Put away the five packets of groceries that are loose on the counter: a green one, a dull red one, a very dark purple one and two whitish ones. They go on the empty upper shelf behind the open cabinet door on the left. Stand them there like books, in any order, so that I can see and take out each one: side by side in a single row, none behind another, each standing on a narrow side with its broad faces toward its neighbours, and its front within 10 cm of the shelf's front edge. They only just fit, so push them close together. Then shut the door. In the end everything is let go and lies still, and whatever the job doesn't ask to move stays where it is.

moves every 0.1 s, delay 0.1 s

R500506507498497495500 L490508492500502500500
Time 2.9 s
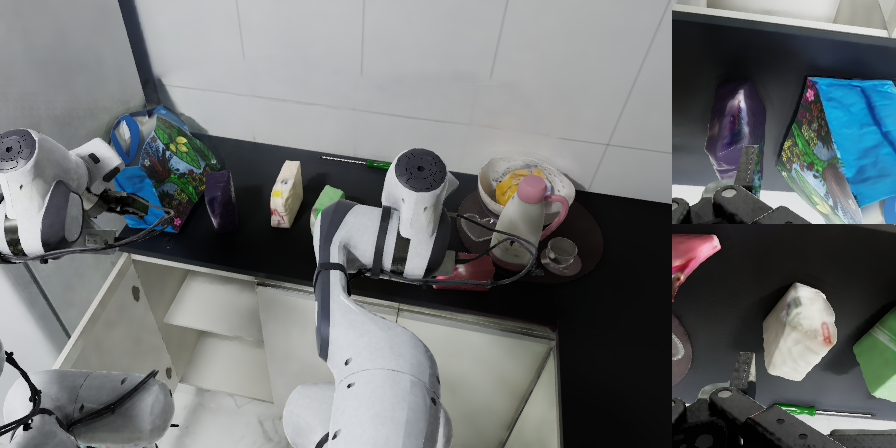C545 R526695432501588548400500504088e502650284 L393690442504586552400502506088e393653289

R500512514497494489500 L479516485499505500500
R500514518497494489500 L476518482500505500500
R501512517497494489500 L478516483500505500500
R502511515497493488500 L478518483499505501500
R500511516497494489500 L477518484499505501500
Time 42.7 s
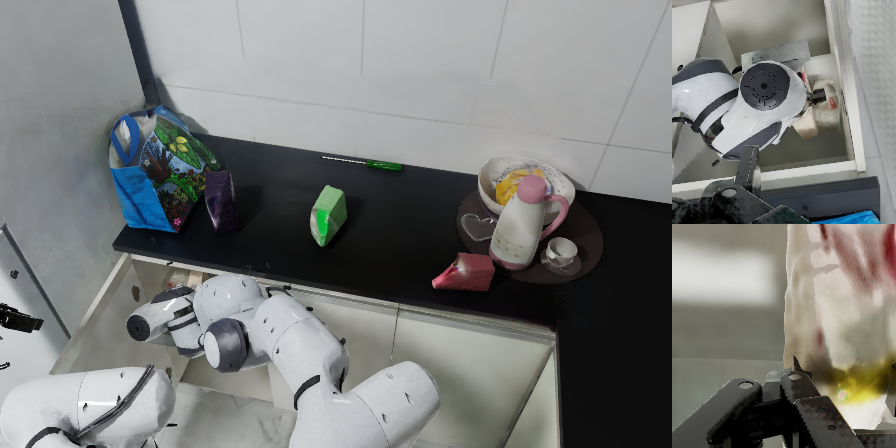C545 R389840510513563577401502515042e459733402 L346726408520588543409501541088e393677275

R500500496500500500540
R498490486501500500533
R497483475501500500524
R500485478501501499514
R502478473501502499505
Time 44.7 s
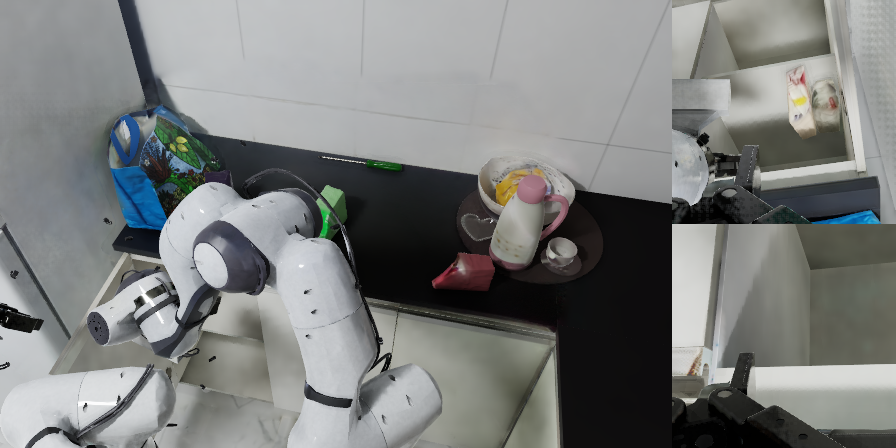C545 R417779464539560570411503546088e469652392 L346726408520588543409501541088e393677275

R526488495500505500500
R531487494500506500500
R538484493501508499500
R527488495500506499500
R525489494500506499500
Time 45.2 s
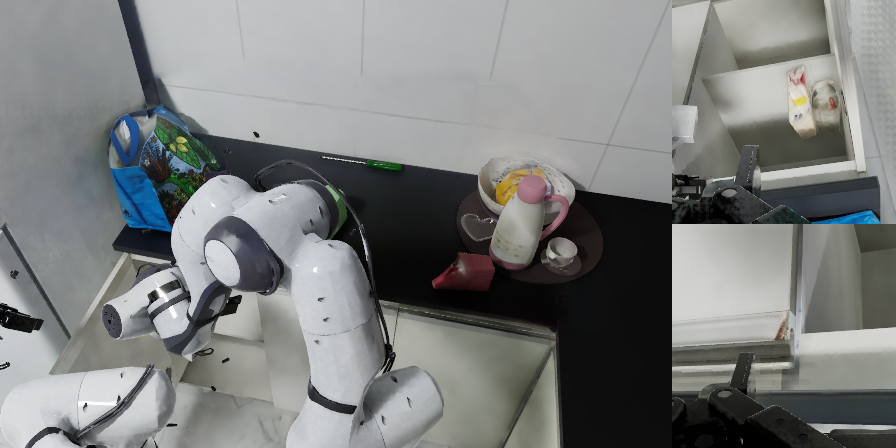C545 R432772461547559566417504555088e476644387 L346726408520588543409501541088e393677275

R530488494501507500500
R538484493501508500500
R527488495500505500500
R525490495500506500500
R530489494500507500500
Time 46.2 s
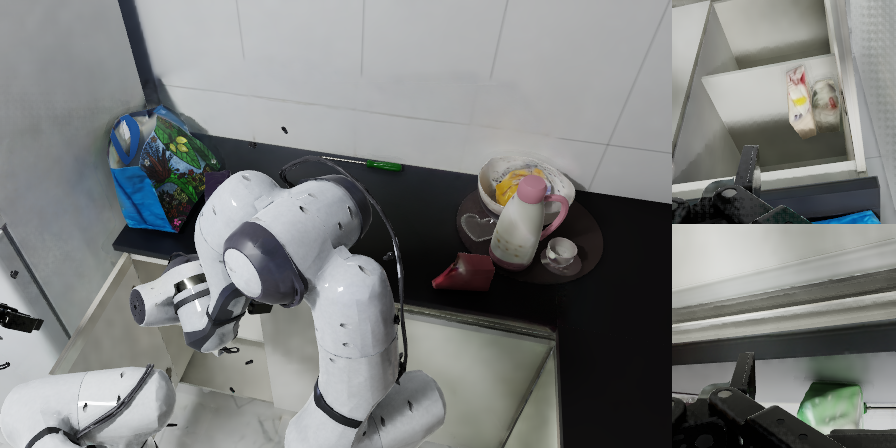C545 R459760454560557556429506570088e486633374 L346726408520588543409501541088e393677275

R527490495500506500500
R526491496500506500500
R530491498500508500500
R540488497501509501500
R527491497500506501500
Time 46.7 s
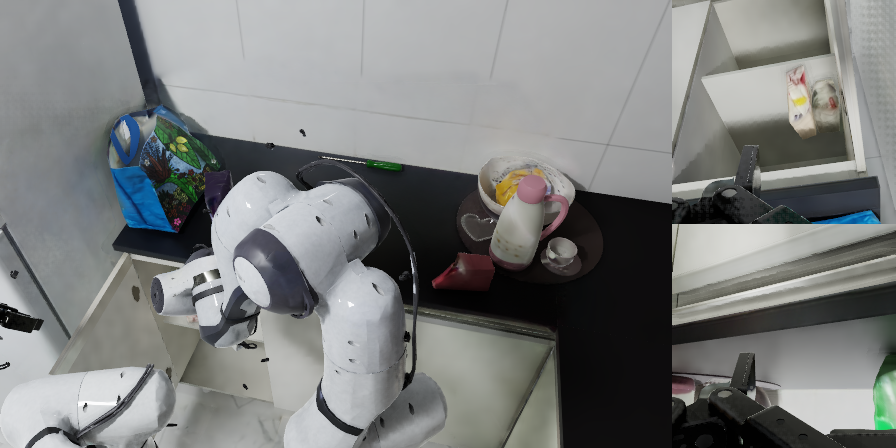C545 R473756452566555551436506577088e490629368 L346726408520588543409501541088e393677275

R526493497500506501500
R531493498500508501500
R540489500501509501500
R527492499501506501500
R525494498500506501500
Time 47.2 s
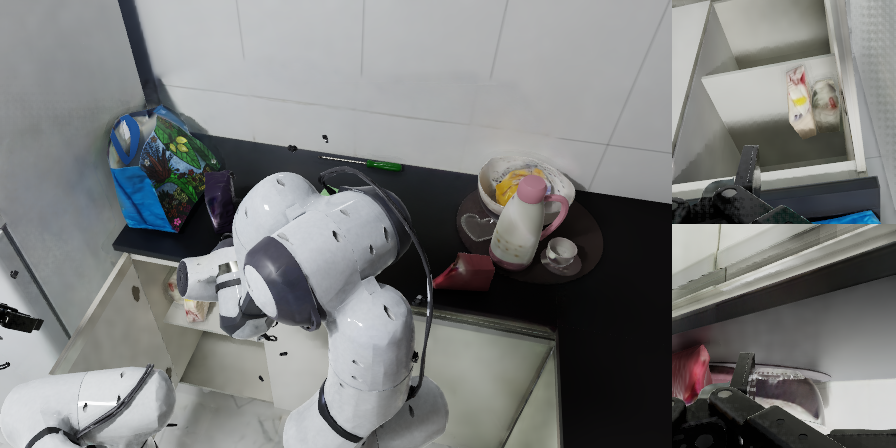C545 R490751451572555543446505584088e496626361 L346726408520588543409501541088e393677275

R531495499500508501500
R540492501501509501500
R527494501501506501500
R525496501501506501500
R531496503501508501500
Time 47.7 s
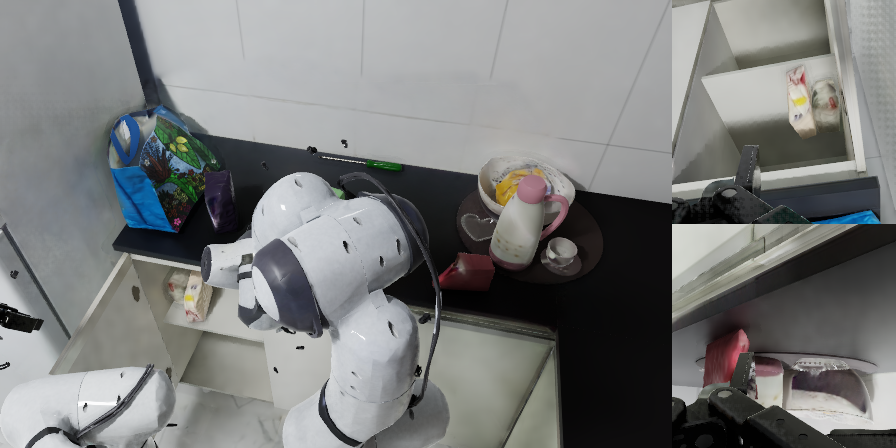C545 R504748451576555535456504590088e499625358 L346726408520588543409501541088e393677275

R540494504500509502500
R527495503500506502500
R525496503501506501500
R530497503501507501500
R540497506501509501500
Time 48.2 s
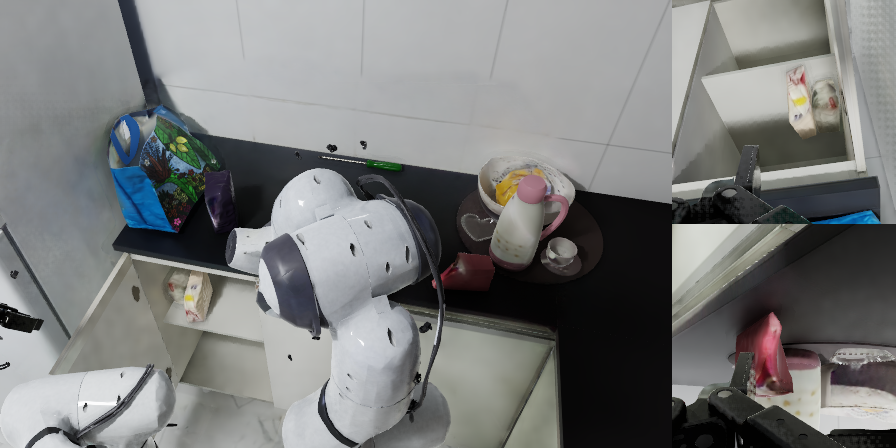C545 R517746452579556527465503594088e501625357 L346726408520588543409501541088e393677275

R528498506501506502500
R525498504501506501500
R529498504501508501500
R540497507501510502500
R527498507501506502500
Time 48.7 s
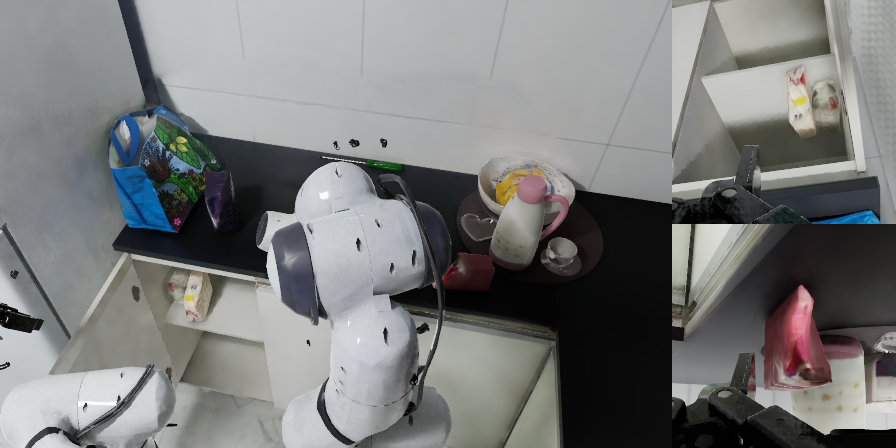C545 R533744453581556518478502597088e504625358 L346726408520588543409501541088e393677275

R525498504501506501500
R530497503501508501500
R537497506501509502500
R528499506501506502500
R519499503501505501500
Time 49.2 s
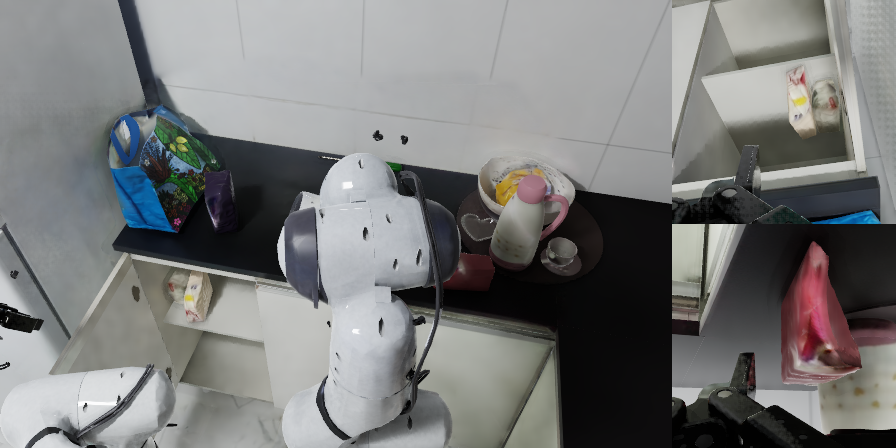C545 R550743457581558508491500600088e507626363 L346726408520588543409501541088e393677275

R517498502501505501500
R519498503501505501500
R515499502500504501500
R511500500500503501500
R509499501501503501500
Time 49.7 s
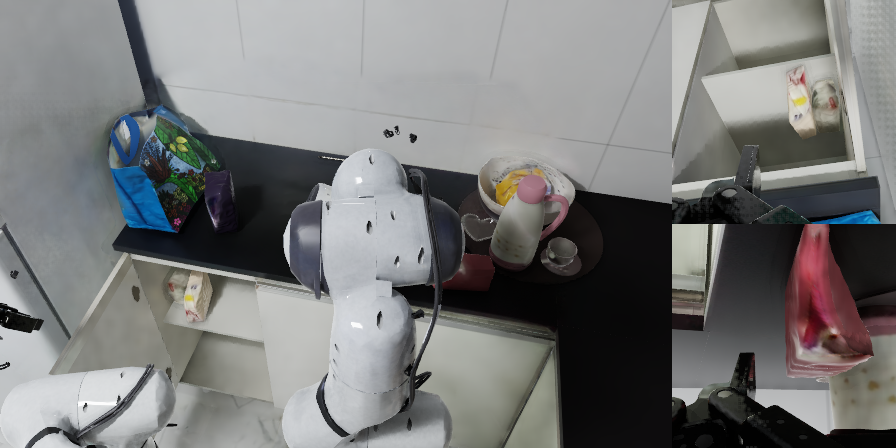C545 R557742458581558504496500600088e509626365 L346726408520588543409501541088e393677275

R509499500501503501500
R509500501501503501500
R510500500500503501500
R509500501500503501500
R505500500
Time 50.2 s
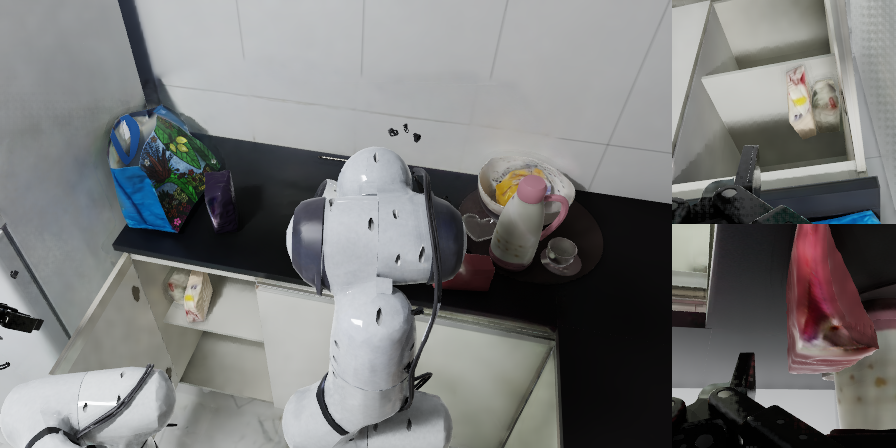C545 R561742458581558501499499600088e509627366 L346726408520588543409501541088e393677275

R503500499
R502500498
R502500498
R502500498
R502499499
hold
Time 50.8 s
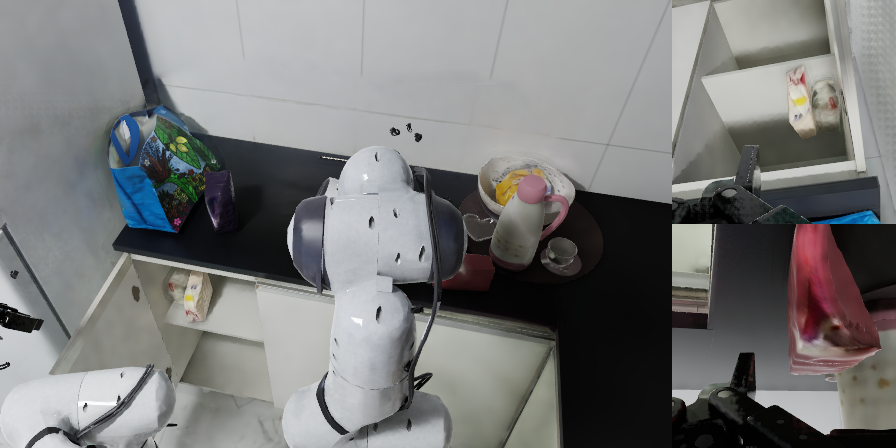C545 R562742458581559500500499600088e510627367 L346726408520588543409501541088e393677275

hold
hold
hold
R511508501
R519515502
R518515503499499500500
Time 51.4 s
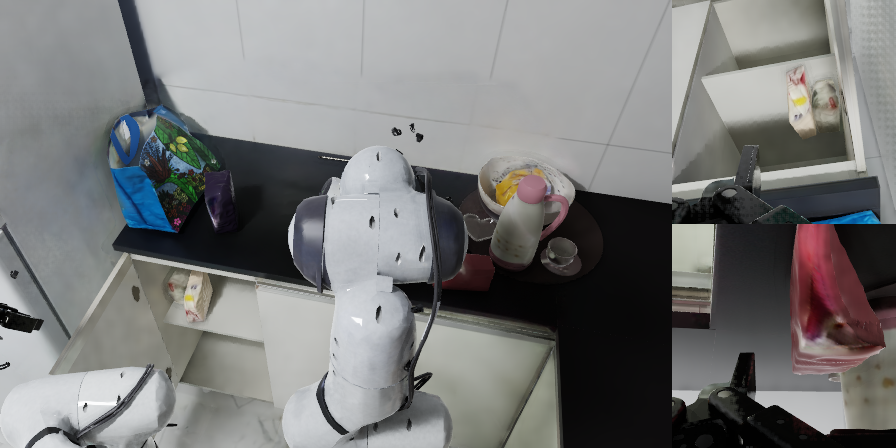C545 R564743458581559499501500600088e510627367 L346726408520588543409501541088e393677275

R513511504
R510506503
R513509502
R512510502
R508507502
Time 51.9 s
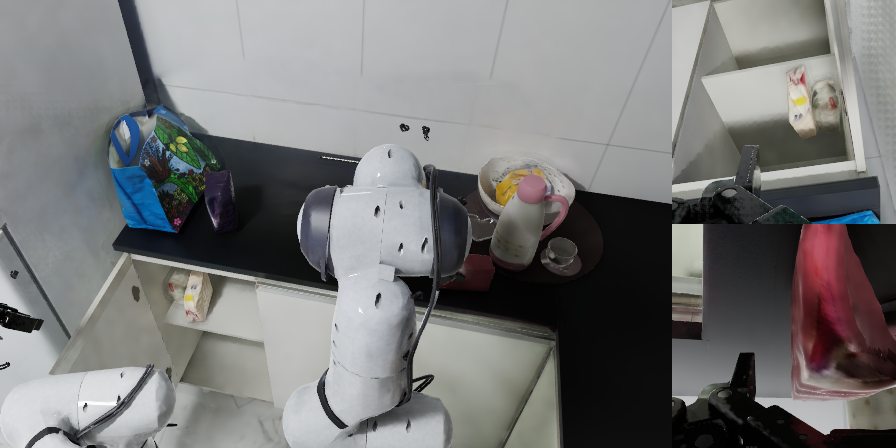C545 R571749458581559499501501600088e512629372 L346726408520588543409501541088e393677275

R504503502
R504503502
R505504502
R507506502
R508506502
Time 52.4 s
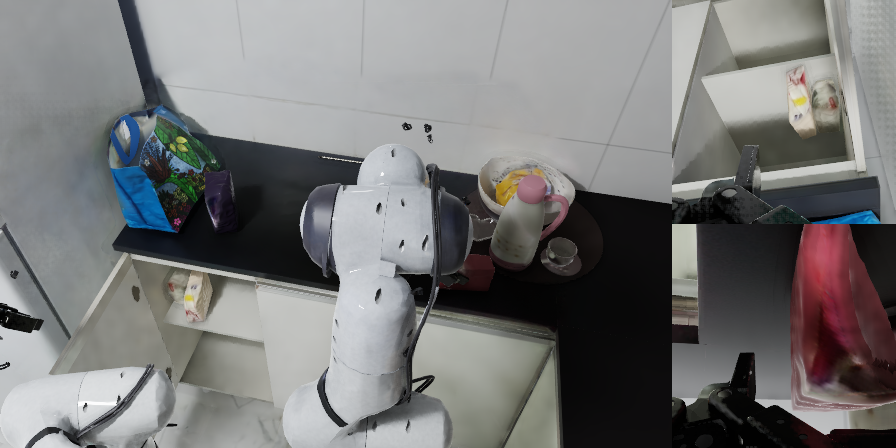C545 R573750458581559499501501600088e513629373 L346726408520588543409501541088e393677275

R505504502
R502502502
R500501502
R500501502
hold
hold
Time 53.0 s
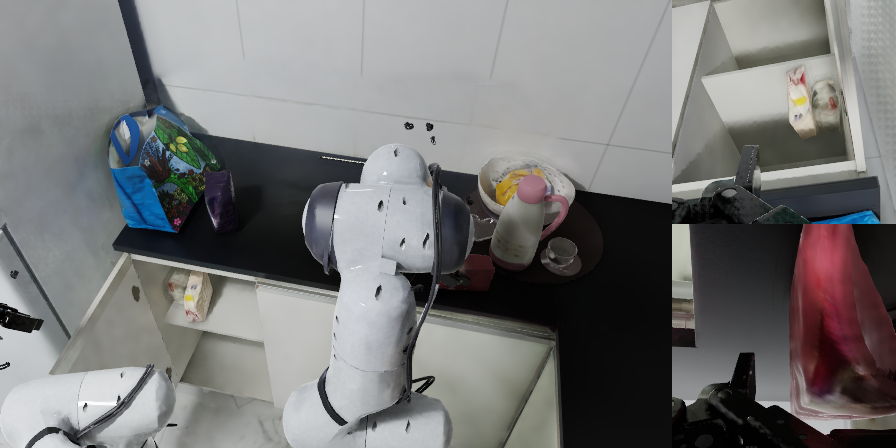C545 R575752459581559499501500600088e513630375 L346726408520588543409501541088e393677275

hold
hold
hold
R501500500500500500460
R501500500500500500460
R500500500500500500460
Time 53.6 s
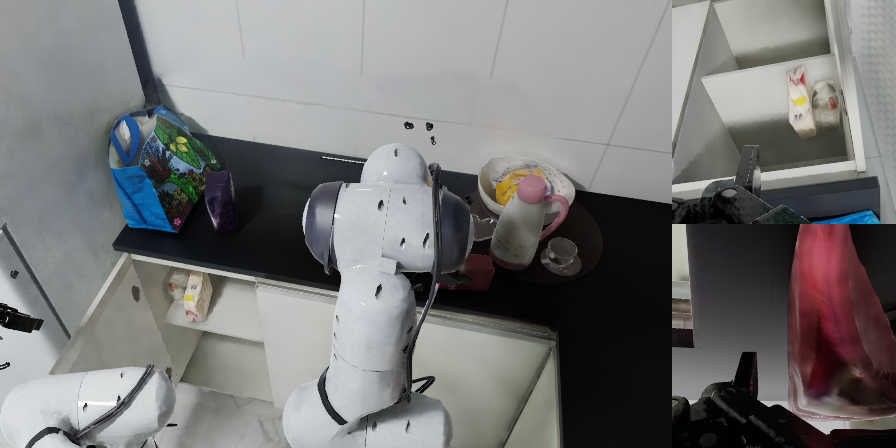C545 R575752459581559499500500600086e514630375 L346726408520588543409501541088e393677275

R500501500500500500460
R500500500500500500460
R501500500500500500460
R501500499500500500460
R501501499500500500460
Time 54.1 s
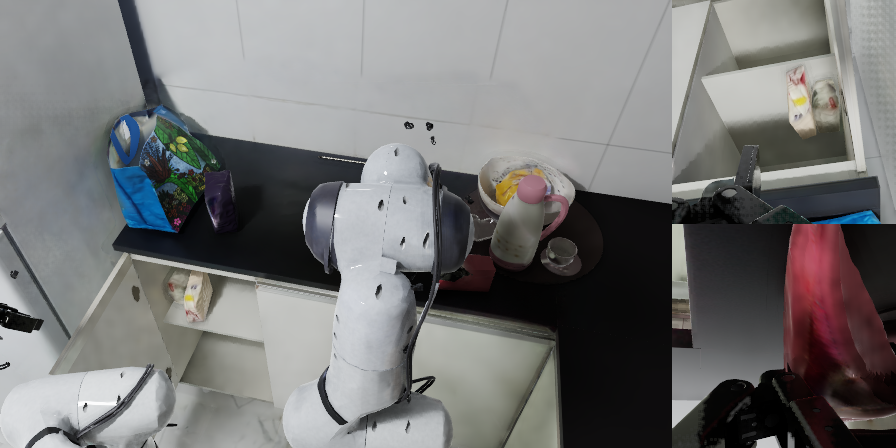C545 R575752459581559500500500600043e513629374 L346726408520588543409501541088e393677275

R487487492500497500460
R474473485499495499460
R465473479499493497490
R467485479498494497490
R470500481498494497490
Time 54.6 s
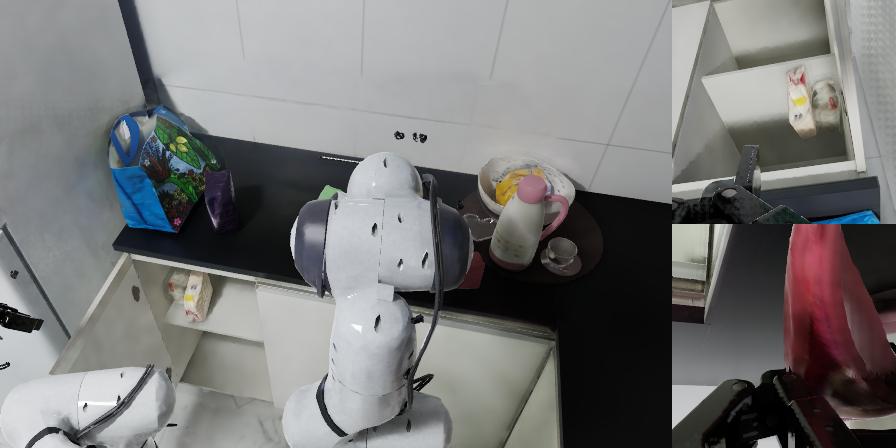C545 R565744454582557505492502600042e510626363 L346726408520588543409501541088e393677275

R481497489499496498490
R479492487500495497490
R475494484499494498490
R467494480499493497490
R478494486500496497490
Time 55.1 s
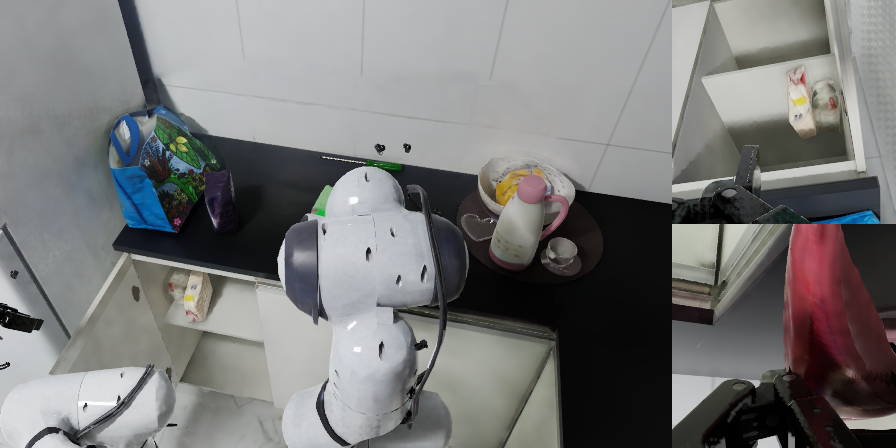C545 R552744446583555513482505598042e507624354 L346726408520588543409501541088e393677275

R480495488499496498490
R474498487498495498490
R465497483499493498490
R476495486500495498490
R479499490499496499490
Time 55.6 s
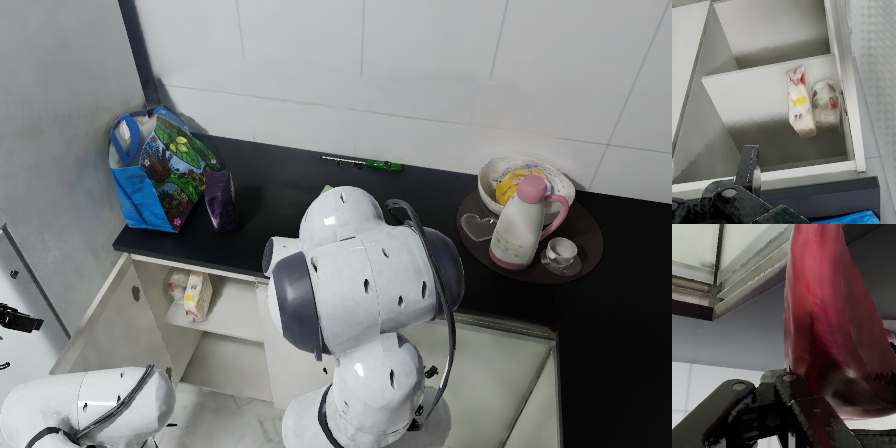C545 R537743439583552521472507596042e505624345 L346726408520588543409501541088e393677275

R474502491499495498490
R463504489499493498490
R476501490500496498490
R478503494500497499490
R473505496499495499490
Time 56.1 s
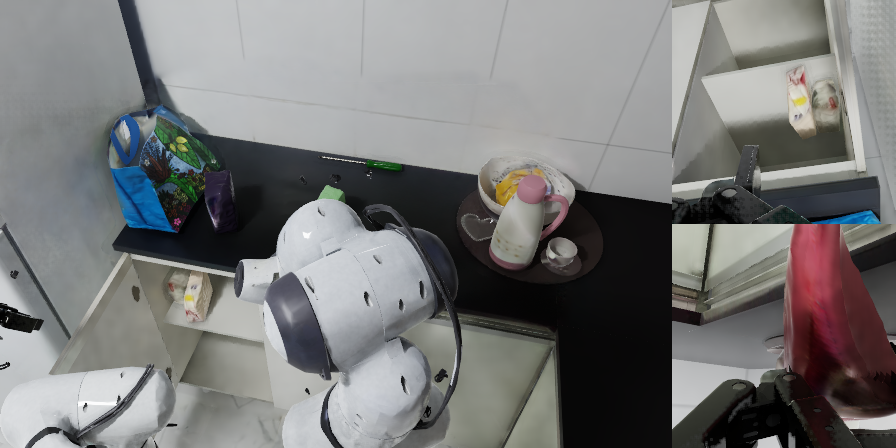C545 R524745435582551528463509592042e504624343 L346726408520588543409501541088e393677275

R463510494499493500490
R476505496500496499490
R479506499500497500490
R473510500499496500490
R464514500499494500490
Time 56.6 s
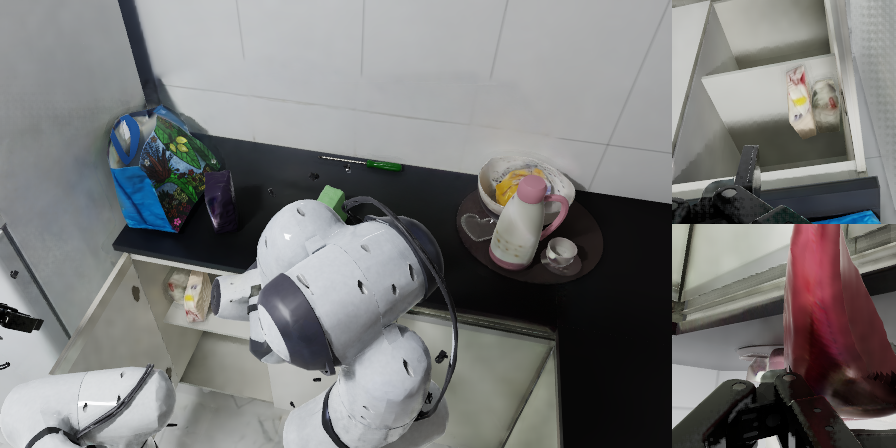C545 R512749433579551534455510589042e501624345 L346726408520588543409501541088e393677275

R476509499500497500490
R479509502500497500490
R475512504500496501490
R466518505500494501490
R478512504500497500490
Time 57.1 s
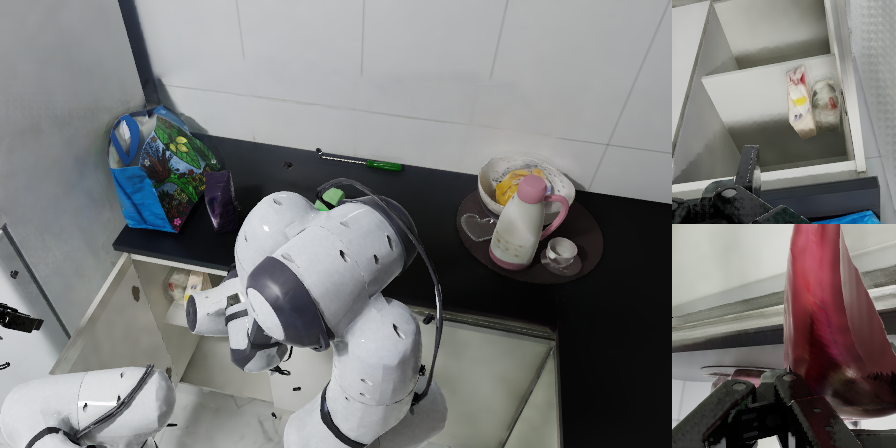C545 R496757434574553541446511584042e496625355 L346726408520588543409501541088e393677275

R481511506500497500490
R475513507500496501490
R468519507500495502490
R479513506501497501490
R481511507501497500490
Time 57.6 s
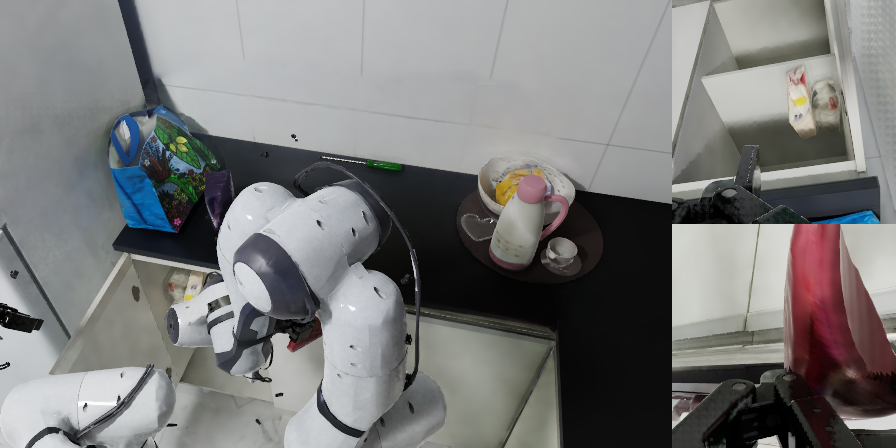C545 R483766436570556545440510580042e490629367 L346726408520588543409501541088e393677275

R475513507500496501490
R468520507500495501490
R479513506500497500490
R481512506501497501490
R475513508501496502490
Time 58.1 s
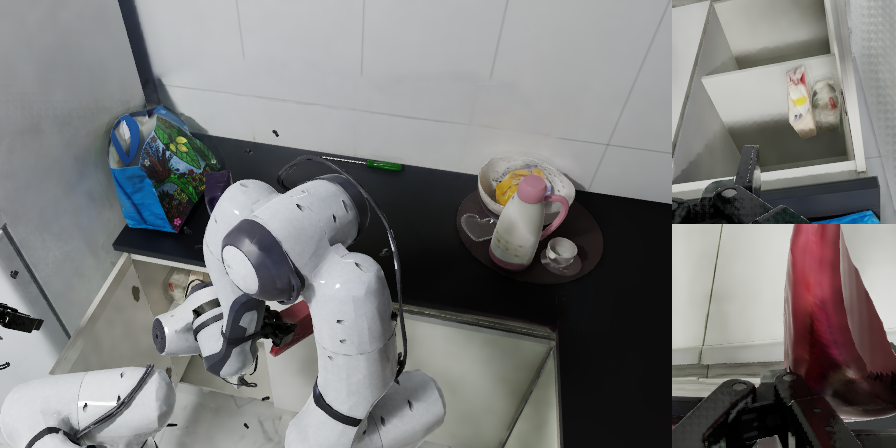C545 R471774439566557549435509576042e484635378 L346726408520588543409501541088e393677275

R468519508500495502490
R479514506500497500490
R480511507501497500490
R476513507501495501490
R468520508500495502490
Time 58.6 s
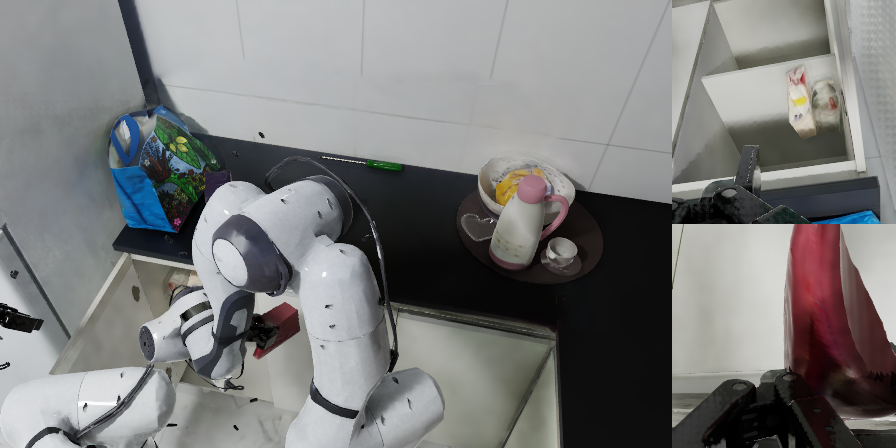C545 R459782443560559554429507571042e479641385 L346726408520588543409501541088e393677275

R479515507500497501490
R481513509500497500490
R477515508501496501490
R470521509501495501490e479520507
R480516507501497501490e483515503
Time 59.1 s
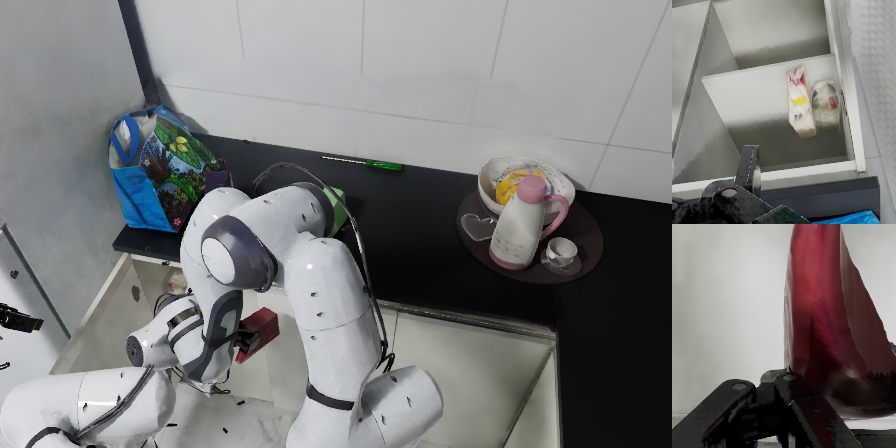C545 R446791446554561558424506565042e472649391 L346726408520588543409501541088e393677275

R482514509501497501490
R479517510500496501490
R475525513500495501490
R482519509
R485517511501498500490
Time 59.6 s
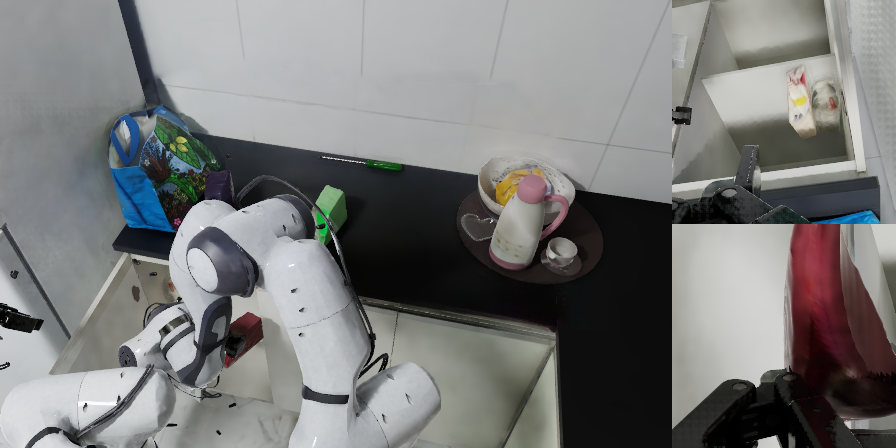C545 R436801450549562561420504560042e465658395 L346726408520588543409501541088e393677275

R483519513501497500490
R480528515501496500490
R486521510501497500490
R488518512502498501490
R487521515502497501490e487521500
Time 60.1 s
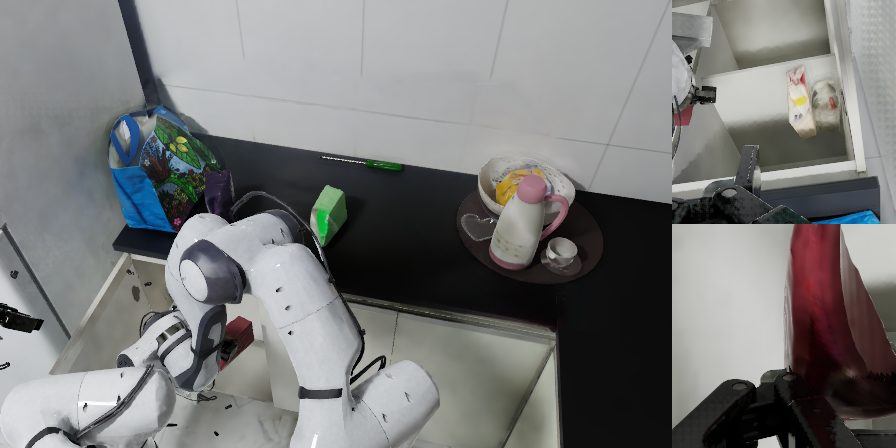C545 R428814455545562564417503556042e459672400 L346726408520588543409501541088e393677275

R486531518502497500490e484531502
R490523512
R490518512502498500490
R491520516
R491531519502497500490
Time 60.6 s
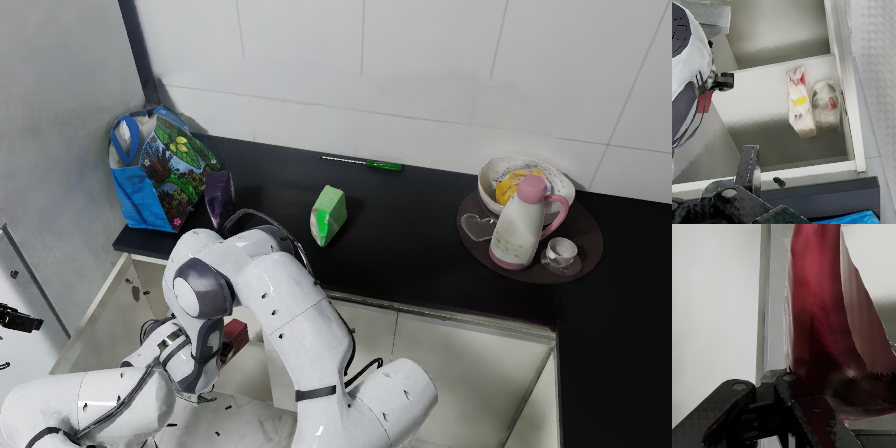C545 R423826462542561567415501553042e454683401 L346726408520588543409501541088e393677275

R493524514
R492516511
R492512511501499500490
R493517512
R496517509501498499490
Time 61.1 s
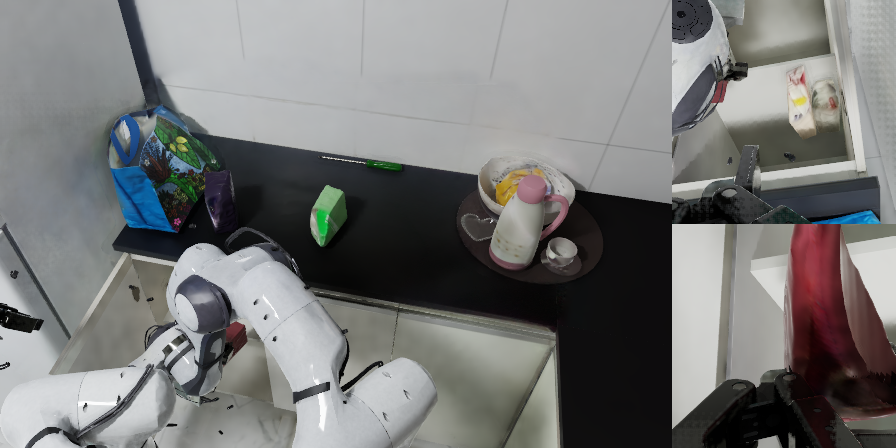C545 R421838468541560569414500551042e452696403 L346726408520588543409501541088e393677275

R494509508
R494505507
R496506506
R497506505501499500490
R497505504
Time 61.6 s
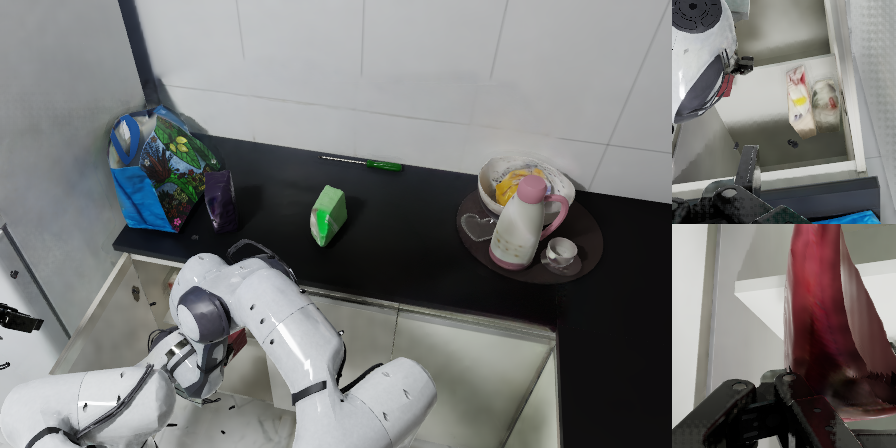C545 R419844471540560570413500549042e452703403 L346726408520588543409501541088e393677275

R496503505
R497504505
R498502504
R498500502
R498498501
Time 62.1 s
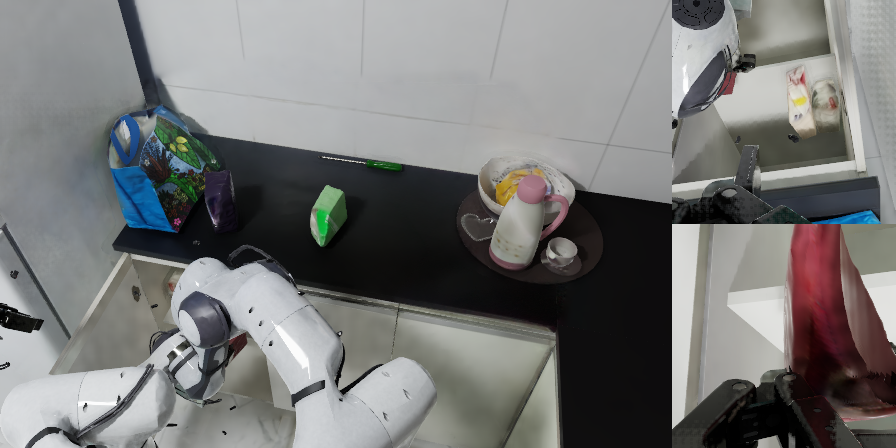C545 R419846472539560570413500549042e452706403 L346726408520588543409501541088e393677275

R498498501
R499498501
R499498501
R499498501
R499498501
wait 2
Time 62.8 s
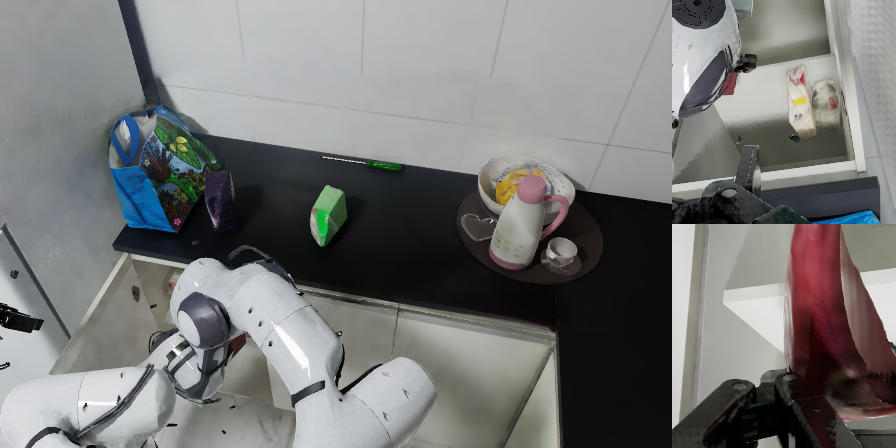C545 R418846473539559570413500549042e452706403 L346726408520588543409501541088e393677275

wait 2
R506500511
R513501523
R516503532
R515505531500499500490
R513504528
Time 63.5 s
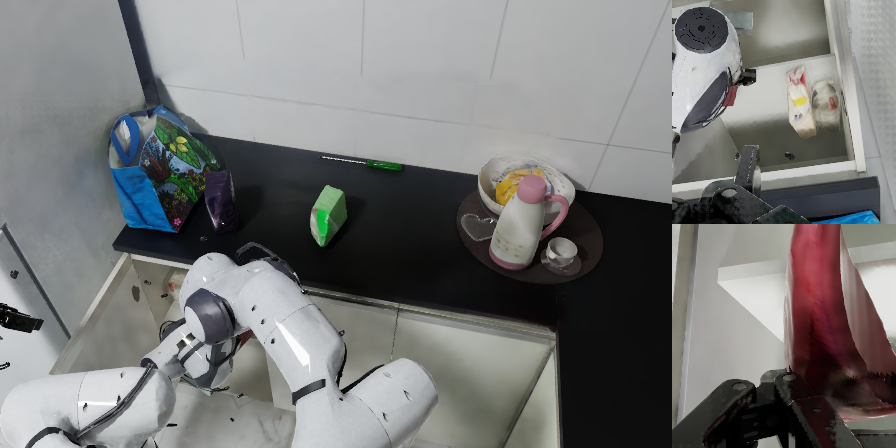C545 R424846482540559570413500549042e455707405 L346726408520588543409501541088e393677275

R512503527
R513502529
R515503531
R514504529
R511503526
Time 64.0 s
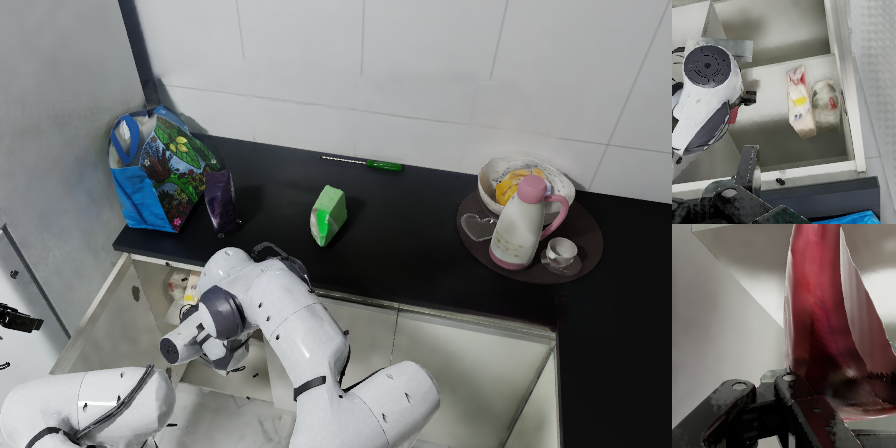C545 R432846497540558571413501549042e460711409 L346726408520588543409501541088e393677275

R506502516
R505503513
R506504512
R507504515
R506503513
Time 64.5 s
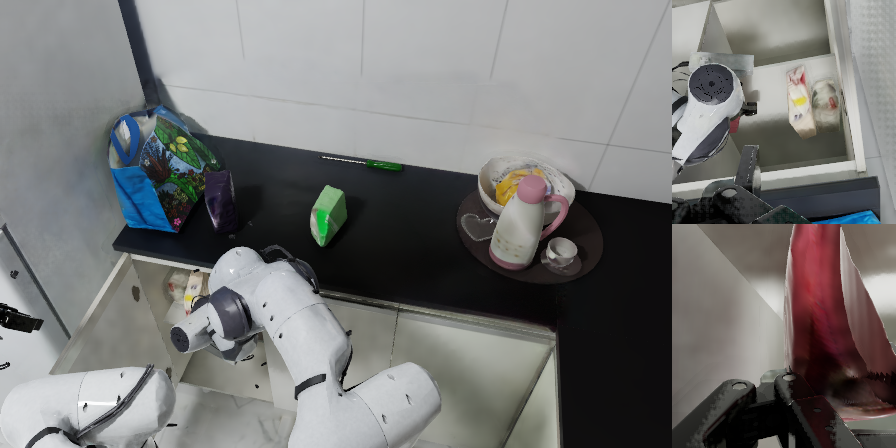C545 R435847504540558571413501549042e463715411 L346726408520588543409501541088e393677275

R502502509
R500504504
R501508502
R501509503
R501508504
